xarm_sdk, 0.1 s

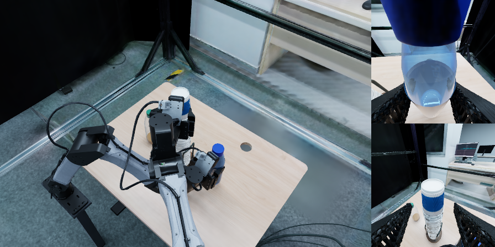R 343 44 375, 85 50 -17, 51 -86 0, 82. L 400 -87 138, 96 -10 -26, -10 -99 0, 61. Camera -97 -363 1026, 49 41 -77, 65 -76 1
right.set_servo_cartesian([343.4, 43.5, 374.9, -179.2, -80.3, 29.6])
right.set_gripper_position(740)
left.set_servo_cartesian([399.9, -87.0, 138.3, -179.0, -75.1, -6.8])
left.set_gripper_position(548)

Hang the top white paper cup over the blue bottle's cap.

right.set_servo_cartesian([358.1, 54.6, 372.2, -179.1, -80.4, 29.2])
right.set_gripper_position(731)
left.set_servo_cartesian([398.7, -87.9, 136.4, -179.0, -74.6, -7.3])
left.set_gripper_position(526)
